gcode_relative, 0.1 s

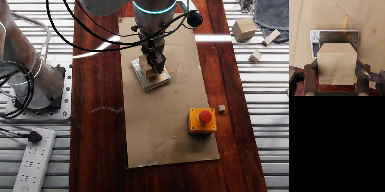R 381 65 84, 0 0 -100, 42 -91 0, 61. Camera 365 -354 843, -1 37 -93, 100 1 0

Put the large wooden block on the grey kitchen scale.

G91 G1 X1.5 Y0.5 Z-3.6 A0.1 B-0.2 C0.0 S20.6
